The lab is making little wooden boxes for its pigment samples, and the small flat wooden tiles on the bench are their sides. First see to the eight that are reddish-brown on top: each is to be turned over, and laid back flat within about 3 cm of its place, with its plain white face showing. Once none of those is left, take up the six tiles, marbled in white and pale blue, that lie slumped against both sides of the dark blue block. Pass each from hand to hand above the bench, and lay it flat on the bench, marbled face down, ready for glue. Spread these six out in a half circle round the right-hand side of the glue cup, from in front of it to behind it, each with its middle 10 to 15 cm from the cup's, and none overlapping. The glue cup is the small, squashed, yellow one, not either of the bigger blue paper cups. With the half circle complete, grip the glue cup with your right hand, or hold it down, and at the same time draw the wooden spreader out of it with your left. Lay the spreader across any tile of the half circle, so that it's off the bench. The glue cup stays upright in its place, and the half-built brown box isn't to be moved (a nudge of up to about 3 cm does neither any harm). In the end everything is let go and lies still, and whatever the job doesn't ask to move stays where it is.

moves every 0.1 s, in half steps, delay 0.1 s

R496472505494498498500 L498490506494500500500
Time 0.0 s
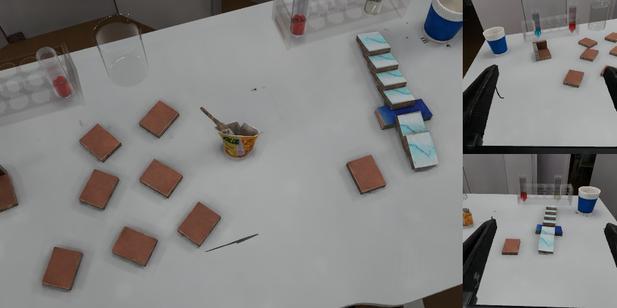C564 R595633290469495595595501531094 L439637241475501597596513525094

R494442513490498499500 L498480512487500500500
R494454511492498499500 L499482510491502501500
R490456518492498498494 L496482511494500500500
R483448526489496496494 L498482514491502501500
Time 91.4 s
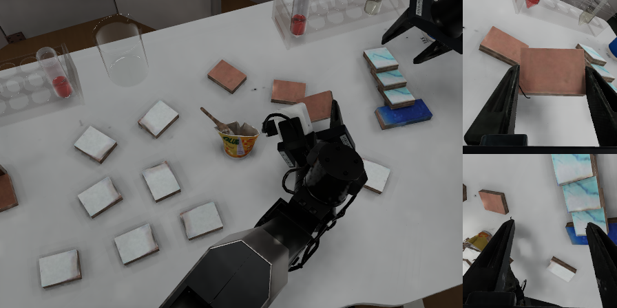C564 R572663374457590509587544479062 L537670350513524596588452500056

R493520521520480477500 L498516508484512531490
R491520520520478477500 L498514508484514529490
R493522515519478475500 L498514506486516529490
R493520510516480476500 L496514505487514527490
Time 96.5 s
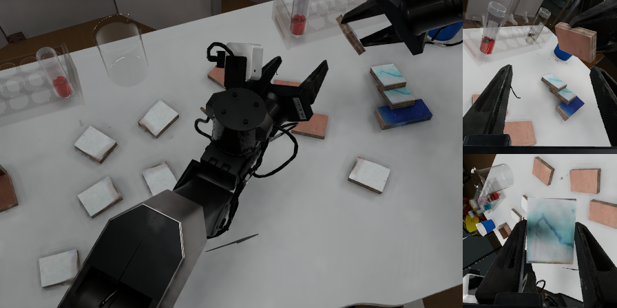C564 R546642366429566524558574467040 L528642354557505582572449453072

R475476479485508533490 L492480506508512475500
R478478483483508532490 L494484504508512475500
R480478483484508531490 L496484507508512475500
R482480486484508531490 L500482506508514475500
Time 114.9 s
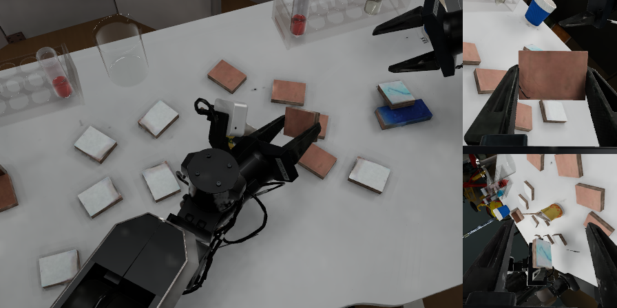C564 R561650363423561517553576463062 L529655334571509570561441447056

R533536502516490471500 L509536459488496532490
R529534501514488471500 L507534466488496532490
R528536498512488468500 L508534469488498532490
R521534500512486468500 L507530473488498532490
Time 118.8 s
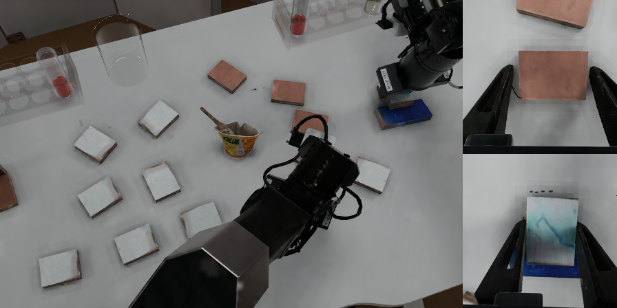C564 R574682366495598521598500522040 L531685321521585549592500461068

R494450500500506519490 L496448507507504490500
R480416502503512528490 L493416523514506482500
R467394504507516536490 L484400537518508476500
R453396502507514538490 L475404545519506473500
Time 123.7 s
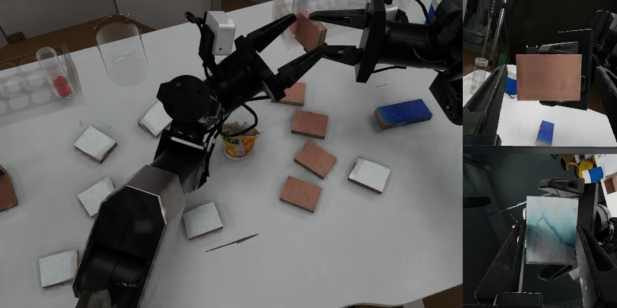C564 R530634359401500516493592462040 L530632357583468546535466413078

L506508502498500499460
L502508501498500499460
L503506499500500500460
L503506499500500500460
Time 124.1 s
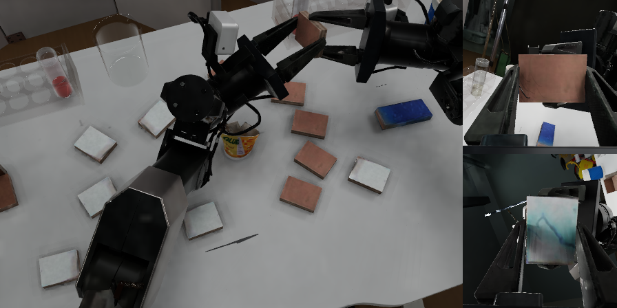C564 R530633358401500516493592462040 L531632358582467547536466413056

L503506499498500499460
L503506499
L504506499
L504504499
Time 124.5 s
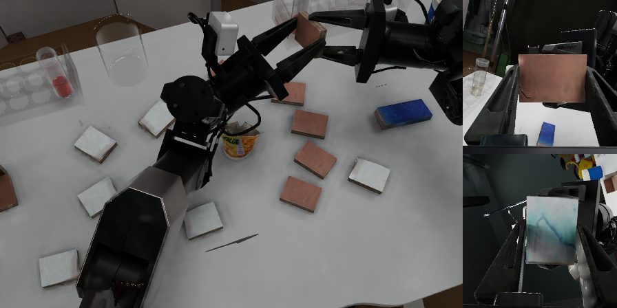C564 R530634358401500516494592462040 L531632358582467547536466413056

L503504499
L503504499
L503504499
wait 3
R500500500500500500523
R500500500500500500523
R500500500502500501519
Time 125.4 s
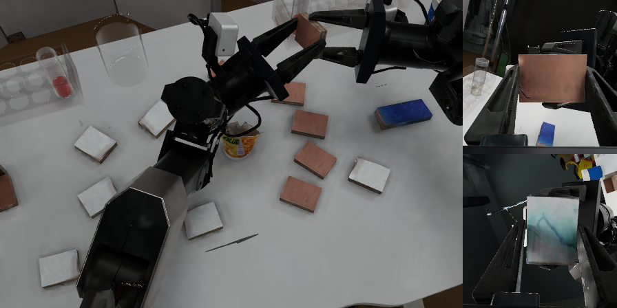C564 R530634358401500516494592462059 L532633357582468547536465413056

L492494504
L490492505
L491492503
L493494502
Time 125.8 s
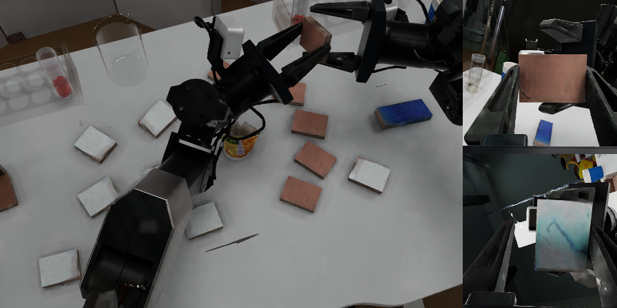C564 R530633358401499516493592463062 L532634357582468547535465413056

R518510504505500497500 L480496489499498504490
R532518506510500495500 L466500474498498508490
R526538498518500489500 L459508457493494515490
R510552489525500487500 L461522445490492518490
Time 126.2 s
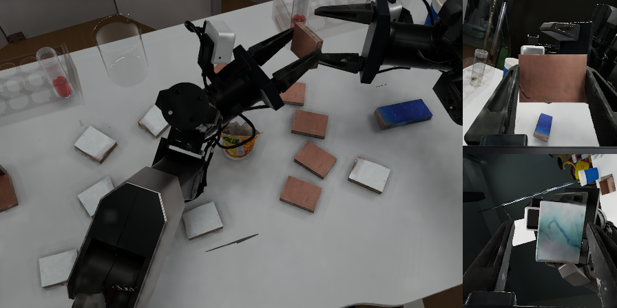C564 R533635359401501515496595469062 L528635354583472548538465414056

R499546483516500488500 L476518450489494513490
R488544479516498488500 L482522450489496513490
R479542474525496487500 L485534443491494516490
R477538474520496490500 L487532448491494514490
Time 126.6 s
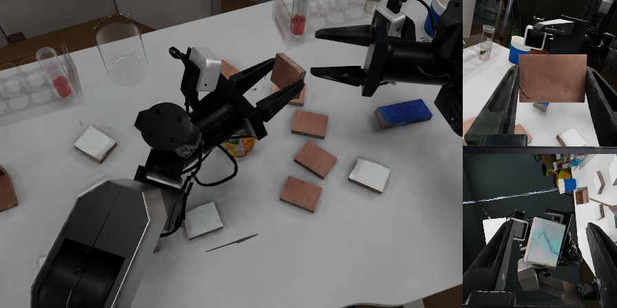C564 R532644355402507516505599490062 L522641343583486554547464419056

R474540475519496487500 L492534445489494515490
R473544474526496485500 L494538441488492519490
R478532478518496489500 L498526455491496514490
R478534478519496487500 L499526458491496516490
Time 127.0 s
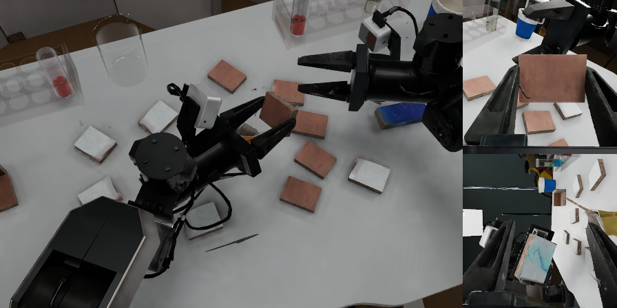C564 R528650352402512516513599504062 L520647335581498558553463424056

R476534477528494484500 L496538455487492521490
R471540472531490483500 L500542448484492522490
R474540475531492483500 L502540448484494522490
R477538480531492483505 L500538454484494522490
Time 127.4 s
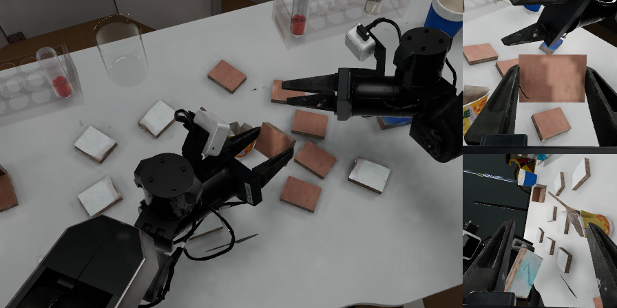C564 R524656348403519516522594527062 L519654327577514562562465430056

R478536478531490483505 L501536458486494523490
R479532481531488483500 L502532463486494523490
R481530481531488483500 L503532465486494523490
R482528486531488483500 L503528472486492523490
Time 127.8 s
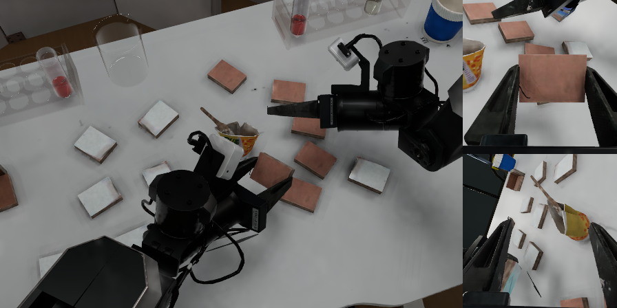C564 R520662345405527515531581550066 L518662319570532563571468437056

R483526488531488483500 L502528473486492523490
R485524489531486483500 L504526476486494523490
R487524489531486483500 L504522480486496523490
R488522492530486485500 L506518483486496523490
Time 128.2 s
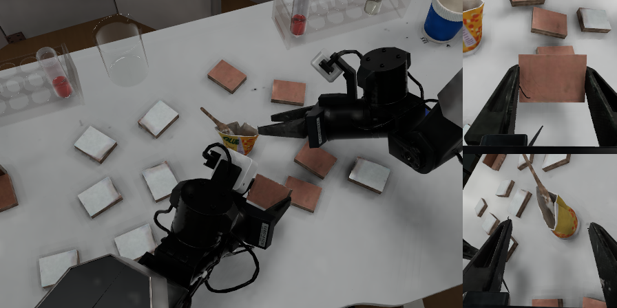C564 R517667343408536514535562570066 L517669315559550563580474445056

R488520492530484485500 L505516485488494524490
R490520493531484483505 L506516489488494524490
R492518493530484485505 L506516489487494521490
R494516494530482485500 L504514493487494521490
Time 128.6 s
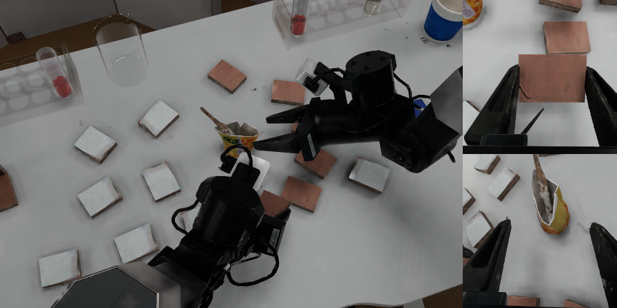C564 R515671341411543514533540586070 L517674312547566559586483452056

R495514496528484486500 L504514493487496521490
R494508498516490490500 L508506496494498513490
R494508498518488489500 L505510497491496514490
R496510499525482487500 L501516496488494519490
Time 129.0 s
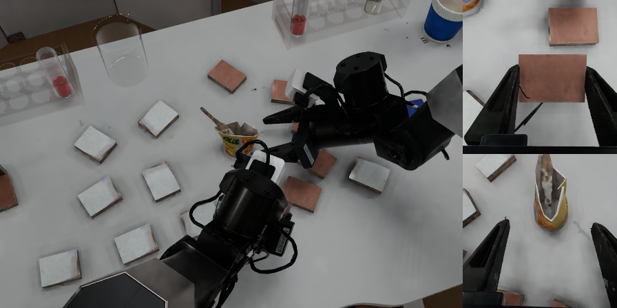C564 R515675341414550513526519595071 L517676311535576555590491456056

R496506499518488491500 L505510497491496514490
R496506501518488491500 L507510498491496514490
R496510499525482487500 L503512499488494519490
R496506499516488490500 L504510499491498514490
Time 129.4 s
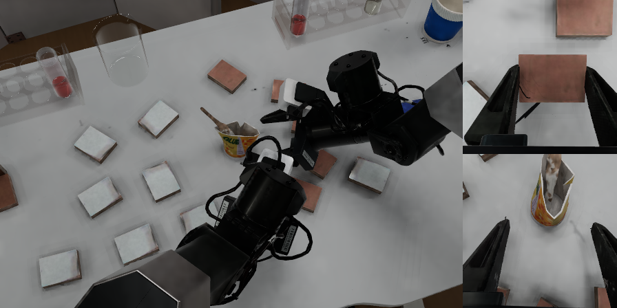C564 R515676341417555512516502599071 L517678310523584549592498461056

L506502500
hold
hold
hold
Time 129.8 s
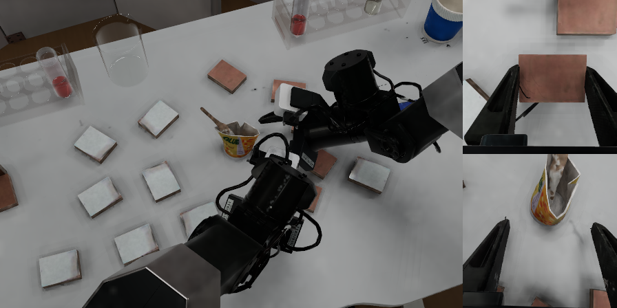C564 R514677340418556512514500599071 L517678311521585548592499461056

L501512503
L503522505
L503526505
L501522503
L499518502
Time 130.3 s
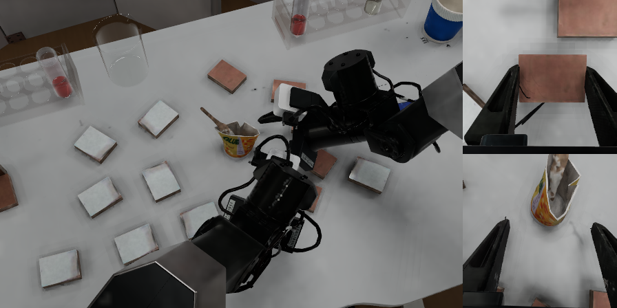C564 R514677340418556512514500599071 L518681312521585549592499461056

L499516502
L500510500500500500514
L498506499500500500514
L500502500500500500511
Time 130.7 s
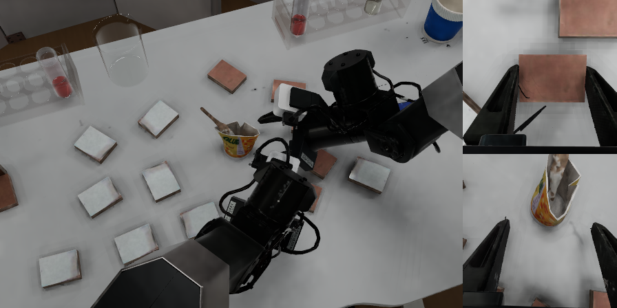C564 R514677340418556512514500599071 L518684312521585549592499461062

hold
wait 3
L497482501501498498500
L494464504504496495500
L482440517509490484500
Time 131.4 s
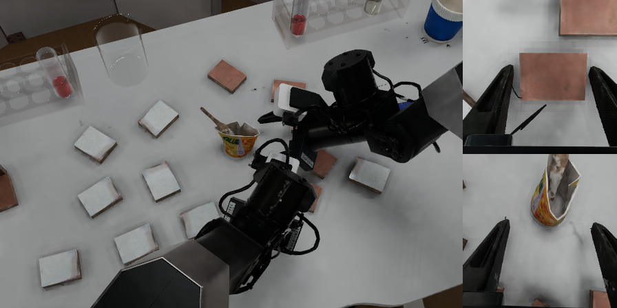C564 R514677340418556512514500599071 L518683311521585548592499461068

L470424528515484473500
L452436539513482473500
L445450541510484476500
L447462540509486478500
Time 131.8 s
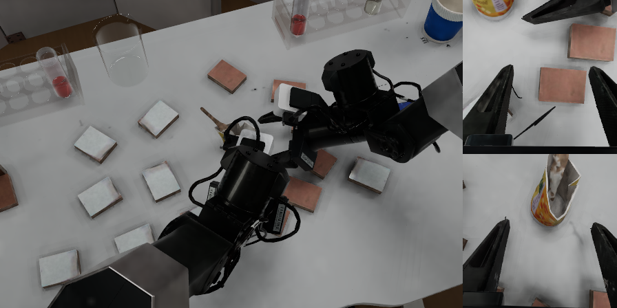C564 R514677340418556512514500599071 L512671317529576558594488469068

L445470541510486476500
L443472547511486472500
L455482536507488479500
L457488535507488479493
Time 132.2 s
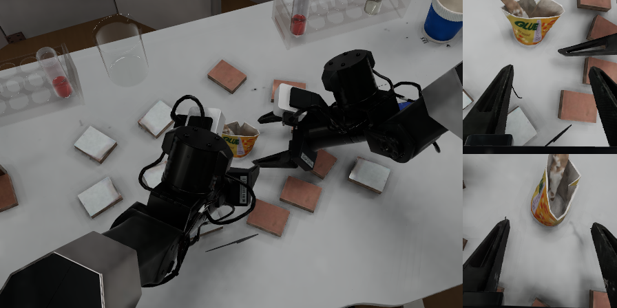C564 R514677340418556512514500599071 L502665326536567565593473476068

L464490535509488471493
L466494527506490481495
L467504523504490482494
L477498524506492475495
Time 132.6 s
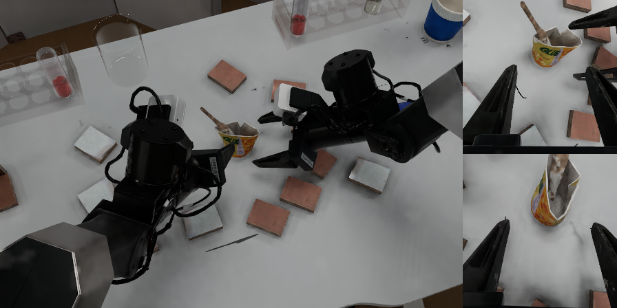C564 R514677340418556512514500599071 L496663332541557571590460481060

L479502520505492478500
L477506518504492482495
L484502516504494480495
L486502517504496480500
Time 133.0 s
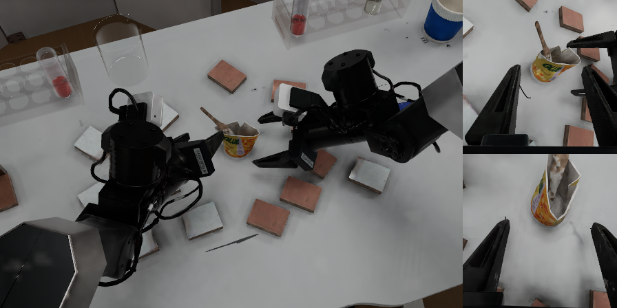C564 R514677340418556512514500599071 L493662336545548575583448483054

L487504513502496486500
L490506511503496484500
L496504513504496480500
L495508515504496480500
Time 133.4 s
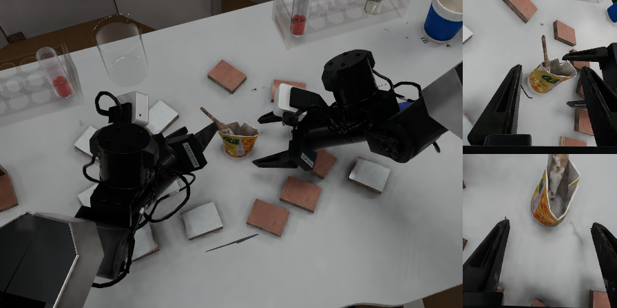C564 R514677340418556512514500599071 L492662339549540578577438484053

L496508511503496484500
L496506505501498492500
L497502501
hold
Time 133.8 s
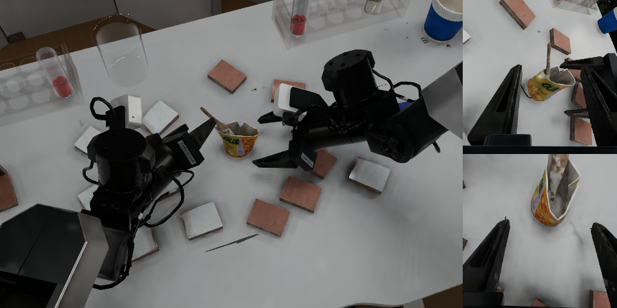C564 R514677340418556512514500599071 L492663340550534580572432484053

hold
R485504501500496500500 L505504510500492500495
R473510504500492500500 L510508520500486500495
R471512505499490502500 L517510518501488503500
R476514503499490502500 L520510515501490503491
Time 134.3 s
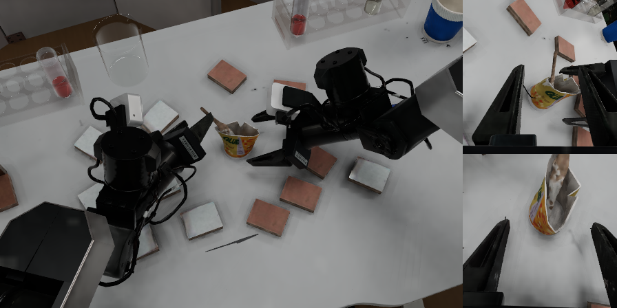C564 R511678341418556509510499599071 L492664343544534583573432489048

R480512502500492500500 L514508515501488503492
R483510501500492500500 L513506513500490500495
R487506500500492500500 L512504508500492500500
R489508501 L510504509
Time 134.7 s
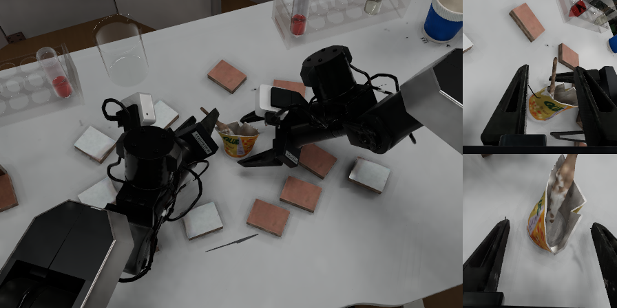C564 R508679342417556505506499600071 L494665346538534586574433494040

R487508500 L511506510
R485510500 L509508511
R490508499497498501460 L506504508500498500461
R496504499497500501460 L503502503500498500461
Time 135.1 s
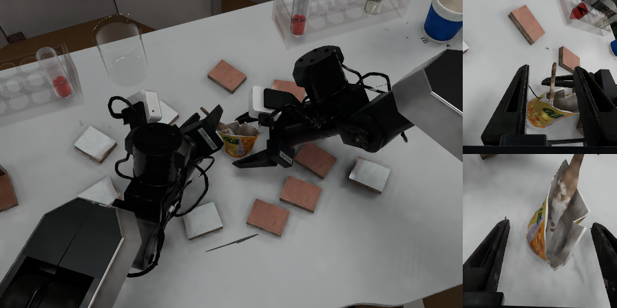C564 R505680342417556504504498600064 L495666348536534587574433495033

R500502500498500499460 L502500501500500500476
R500502500498500499460
R500500500500500500460
R500500500500500500460
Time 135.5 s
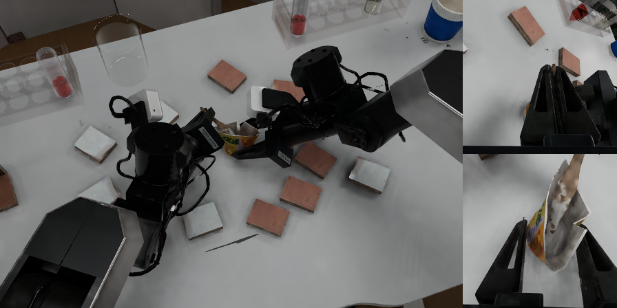C564 R505681342417556504504499600040 L495666348536533587574433495004

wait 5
R503512499 L497496501
R505524497 L495492503
R507530498 L491484503
R508536494 L486476506
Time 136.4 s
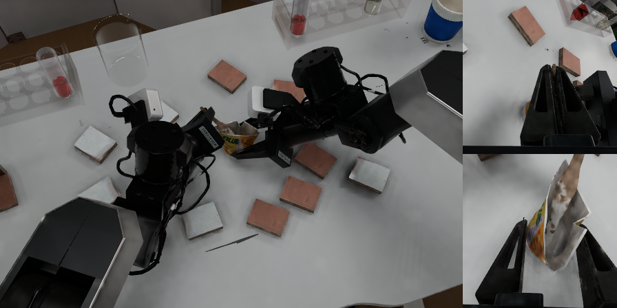C564 R505681342416554504504498600040 L495666348536534587574433496004

R510538495 L479468508
R513540494496502492490 L475458511
R513540494494502492490 L475450513
R513540494492502491490 L479446512
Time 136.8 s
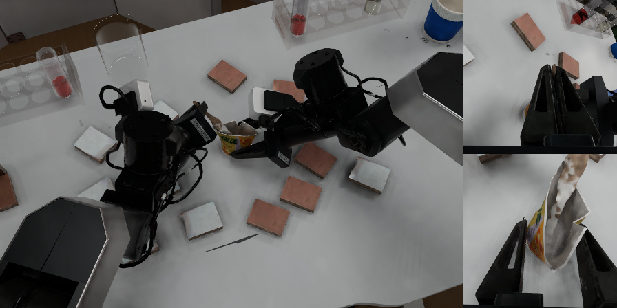C564 R504680342415552504502496600040 L491661349536536586574433497004

R513540494492504491490 L489460507
R510530495492504491490 L492460506
R510522495493504489490 L492458504
R508512496495502490490 L490448505
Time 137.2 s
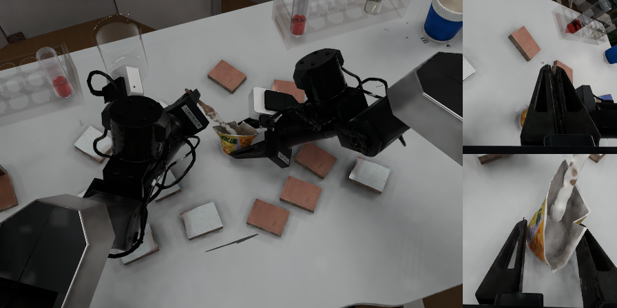C564 R504680342415552504503497600040 L490656350536536586574433497004

R507502498494502492490 L492442506
R507502498496502494490 L495460503
R504504499 L497478501
R504504499 L497490501
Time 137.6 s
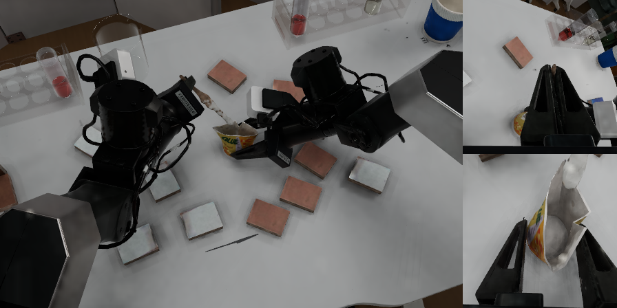C564 R505681342416555503503499600040 L489649351536535587574433496004

R504504499 L497494501
R504504499 L497492501
R504504499 L499492502
R503504499 L500494500
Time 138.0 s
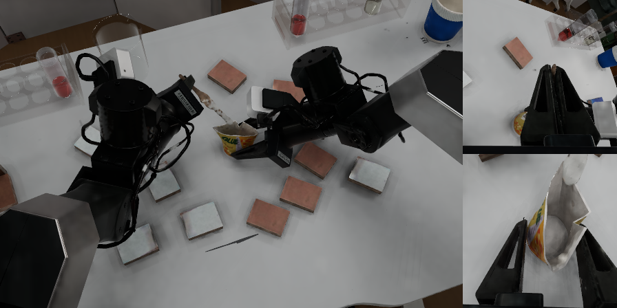C564 R505681342416555503503499600040 L489649351536535587574433496004

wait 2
R502502501498500499533
R502502501498500499533
R500500500500500500527
R497496501501500503507
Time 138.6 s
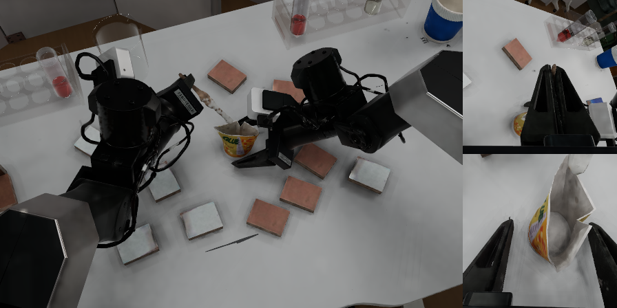C564 R505682341417556503504500600067 L489648351536534587574433496004

R497496501
R497496501
R497496501
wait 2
R521484499 L515500473487498494497
R545472496 L529498448473498487497
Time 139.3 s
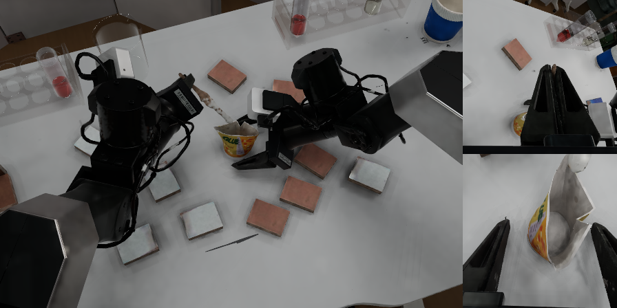C564 R506681341417556503504500600071 L489648350536535586574432497004

R540472500 L529494455478500489497
R544472500 L531504455483500493497
R555470492 L532526447480498491497
R566466490 L537540436475498492497
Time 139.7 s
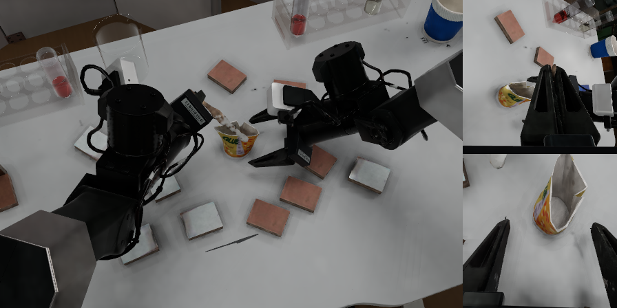C564 R515676340417556502503500600071 L494650340538546580567427509004

R547472498 L529526455483498494497
R549476493 L523524461483498494497
R559474487 L524532459480496491497
R571468487 L526542452475496492497
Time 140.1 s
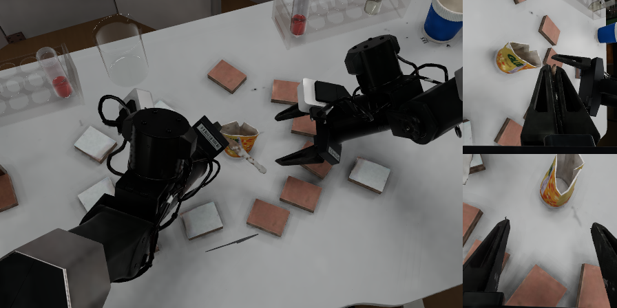C564 R523672338417556502503500600071 L499654333540552576564425519004

R548476494 L521528467485498495497
R549478493 L518530470481496494497
R559478485 L520540464473492491497
R552478489 L519538468477496495497
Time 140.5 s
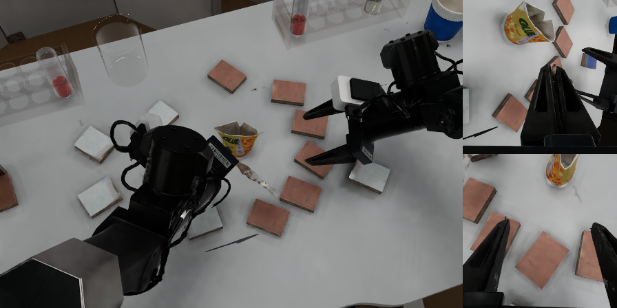C564 R536667336417556502503500600071 L503661325540562568557425534004

R547480492 L519538473475496494497
R546482487 L517548472467490491497
R534488492 L517552474463490490497
R513492498 L516548478463490492497
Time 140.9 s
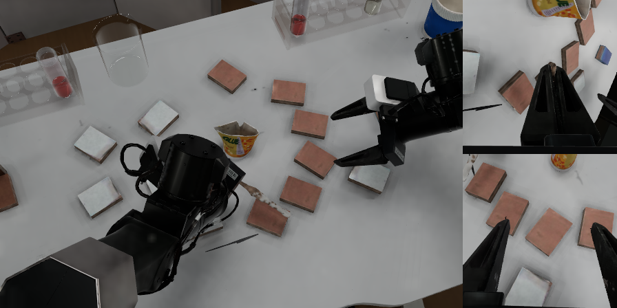C564 R543664335417556503503500600071 L505668320541571558551430549004

R503498499 L511542485462488494497
L510536489464488495497
L508522496478492497497
L505520497478490497497
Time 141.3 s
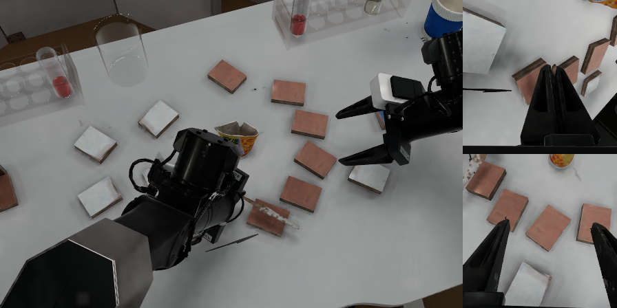C564 R544664335417556503504500600071 L507676317540581542544443569004

L504522495474488496497
L503520497480492498497
L500518500479490500497
L500518500475488500497
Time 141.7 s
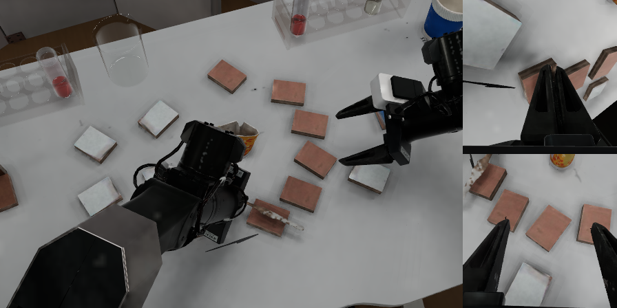C564 R544664334417556503504500600071 L508679315540586533538452579004

L500518500475490498497
L499518502485494500497
L499518502
L500512500
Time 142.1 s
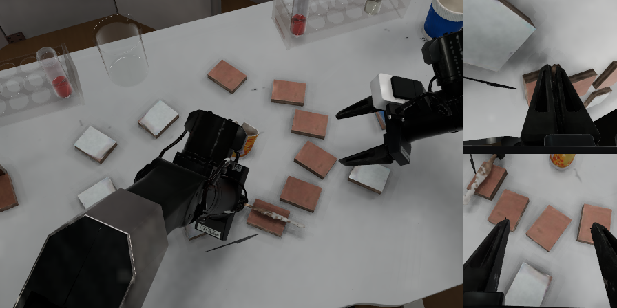C564 R544664334417556503504500600071 L508682315539589524534462586004

L500508500
L500506500
L500506500
L500504500
hold
